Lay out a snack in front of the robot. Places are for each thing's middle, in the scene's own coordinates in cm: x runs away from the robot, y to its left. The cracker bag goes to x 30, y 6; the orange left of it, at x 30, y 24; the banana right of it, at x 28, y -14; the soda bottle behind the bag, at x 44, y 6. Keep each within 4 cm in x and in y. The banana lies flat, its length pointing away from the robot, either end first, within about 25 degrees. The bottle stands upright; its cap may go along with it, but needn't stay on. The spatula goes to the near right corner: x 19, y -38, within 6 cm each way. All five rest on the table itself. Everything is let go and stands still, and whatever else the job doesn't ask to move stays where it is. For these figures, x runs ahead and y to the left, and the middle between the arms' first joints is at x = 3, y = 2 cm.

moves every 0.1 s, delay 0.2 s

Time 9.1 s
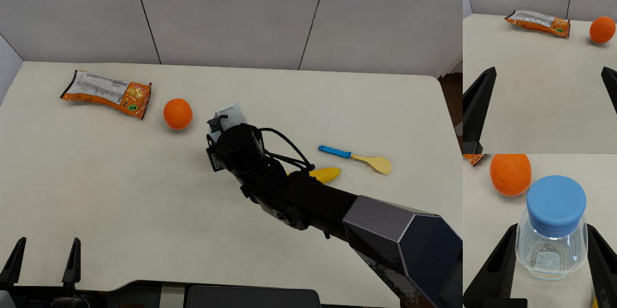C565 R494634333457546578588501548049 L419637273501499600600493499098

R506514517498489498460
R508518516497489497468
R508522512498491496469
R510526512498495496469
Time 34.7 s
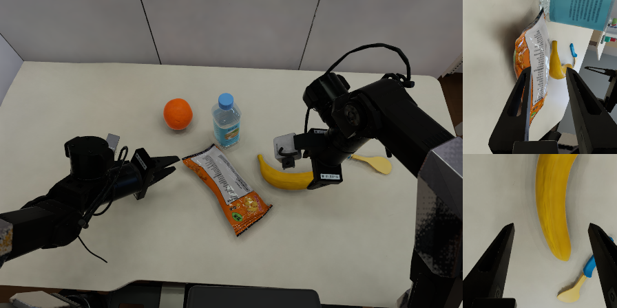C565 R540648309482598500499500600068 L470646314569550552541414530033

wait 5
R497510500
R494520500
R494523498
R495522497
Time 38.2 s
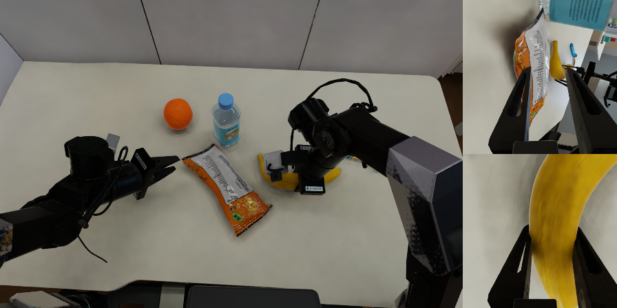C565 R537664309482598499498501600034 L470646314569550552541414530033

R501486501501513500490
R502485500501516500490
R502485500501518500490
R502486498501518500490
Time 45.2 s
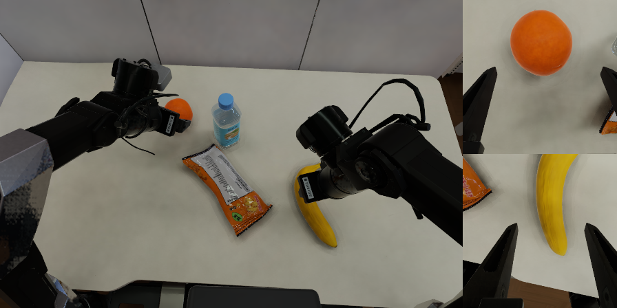C565 R542642297496598517597500524062 L465647346526578557591501459096

L502519510
L502516509
L502513509
L502511509
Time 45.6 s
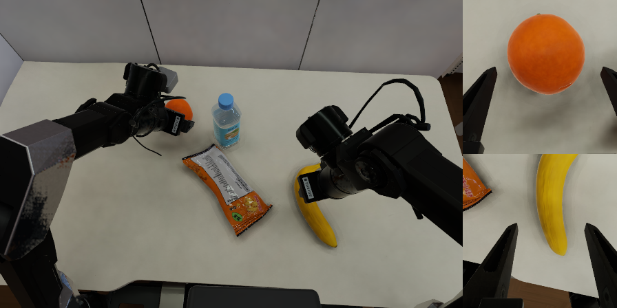C565 R542642297496598517597500524062 L466655349524579556591501460096

L501508506
L501506506
L501505506
L501505505
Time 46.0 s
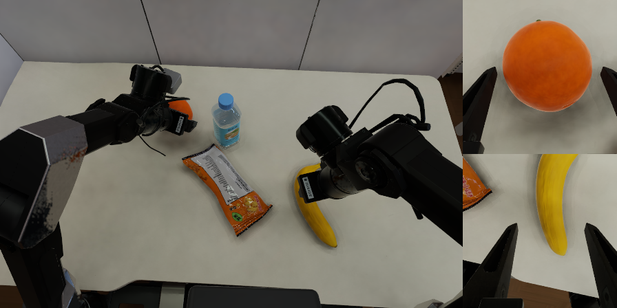C565 R542642297496598517597500524062 L467658352524580556591501460096

L501506504
L501505505
L501505505501499500491
L500504505501499500491
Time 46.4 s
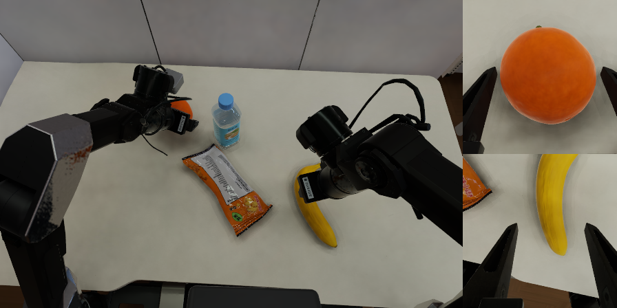C565 R542642297496598517597500524062 L467661353524579556592501460095

L500503502500499500460
L500502501500499499460
L501500501500500499460
L501499501500500500460
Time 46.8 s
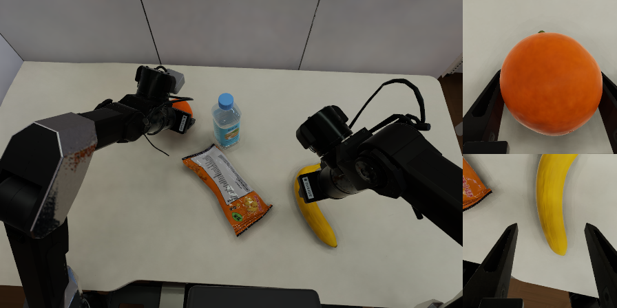C565 R542642297496598517597500524062 L467662354523579557592501461070

L500500500500500500460
L501500500500500499460
hold
L498489497
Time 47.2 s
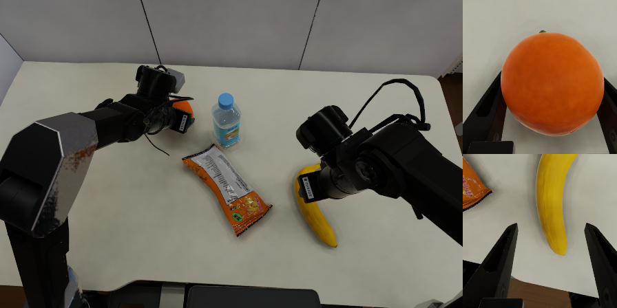C565 R542642297496598517597500524062 L467662354523579556592501461069

L497479494
L495471486
L493468480
L490475472
L489482467
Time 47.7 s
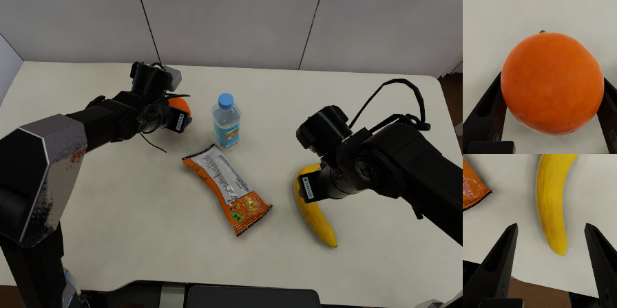C565 R542642297496598517597500524062 L465653348523579556592501461069

L489488465
L490490465
L490493465
L489495464
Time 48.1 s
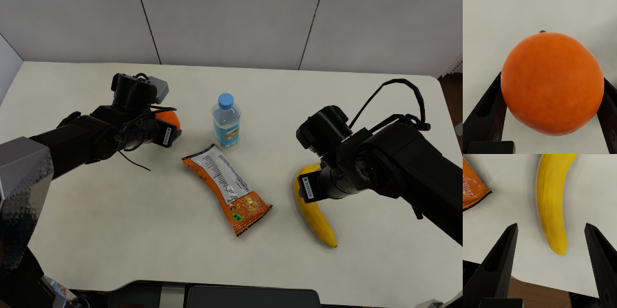C565 R542642297496598517597500524062 L460651335523580555592501461069

L488496465
L489497465
L489500467
L490502467
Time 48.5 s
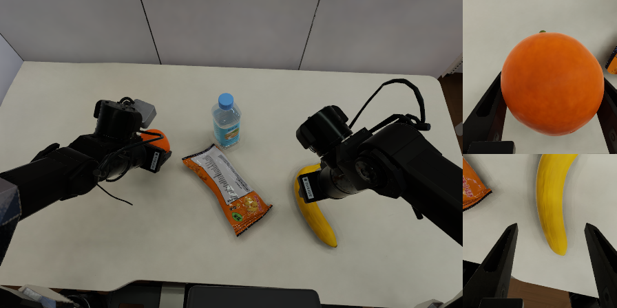C565 R542642297496598517597500524062 L456651323523580555592500461069

L491504473
L493504478
L495505485
L496507488
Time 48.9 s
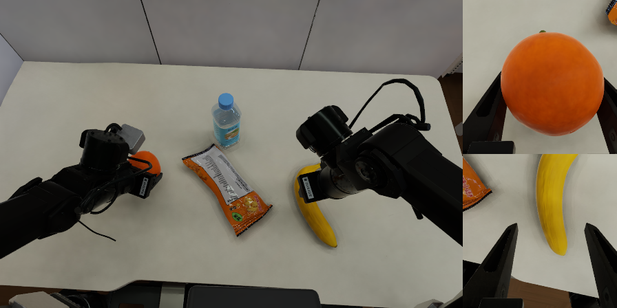C565 R542642297496598517597500524062 L452653312523580556592500461069

L498510493
L499511495
L499507498
L499507500
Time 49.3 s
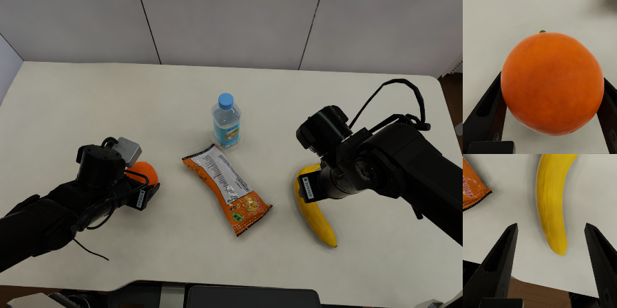C565 R542642297496598517597500524062 L452657309524579557592500461069

L500508502
L500508501
L500507501
L500507502
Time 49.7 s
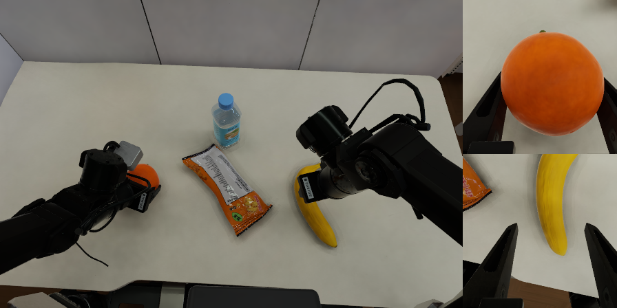C565 R542642297496598517597500524062 L452659309524579557592500461069

L500507502
L500508501
L500505501
L499503500
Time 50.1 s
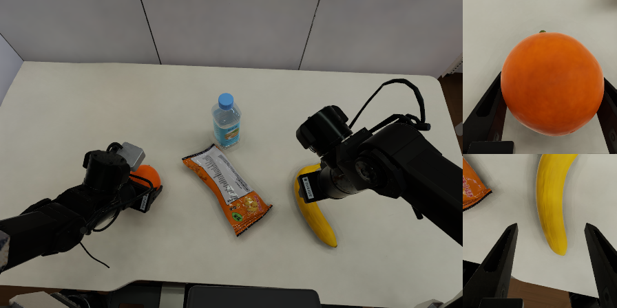C565 R542642297496598517597500524062 L452662309524579557592500460069

hold
hold
R507503508500497499500 L499500500500500501529
R514505517499494499500 L499500500500500501529
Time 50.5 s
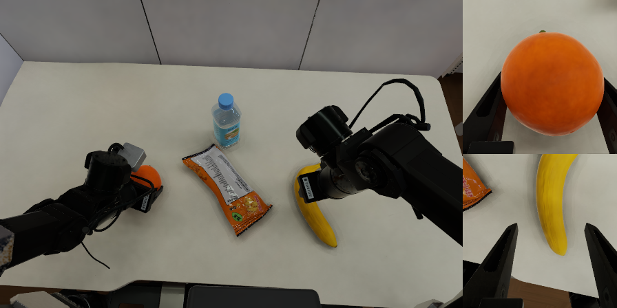C565 R542642297496598517597500524062 L452662309524579557592500460069

R521507525499491498500 L500500500500500500523
R524508529499488497500 L500500499500500500505
R524508529499488498494 L498493494
R524508529498488498494 L496485489
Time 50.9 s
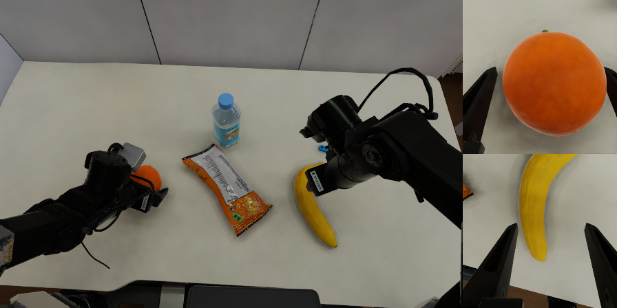C565 R549644306497599515591497542061 L452662309523579556592501461096

R524508529498487498493 L495475486
R523508528498486498500 L495470485
R520507524499487497494 L495467485
R517506520499487498500 L495466487
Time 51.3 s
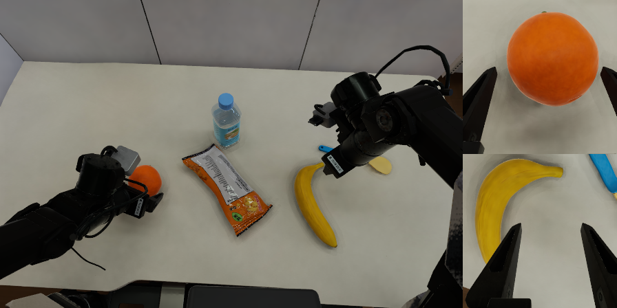C565 R557647315497599512580495559053 L449656304523580555592501460096

R513505515498486498495 L497466491
R511504512498488498500 L498470494
R507503509499492499500 L499479497
R507502509499491499500 L500483499
